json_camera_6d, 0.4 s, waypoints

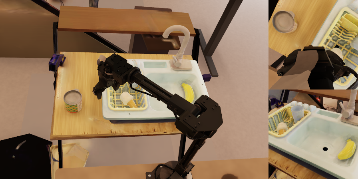R -89 4 793, -19 48 86, 80 -43 42, 52. Camera 752, 14 -59 -80
{"arm": {"position": [-0.089, 0.004, 0.793], "rotation": [-0.571, -0.763, 0.302, 0.799, -0.434, 0.416], "gripper": 0.052}}

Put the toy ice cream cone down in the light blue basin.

{"arm": {"position": [-0.036, -0.004, 0.814], "rotation": [-0.671, -0.667, 0.323, 0.725, -0.501, 0.472], "gripper": 0.052}}
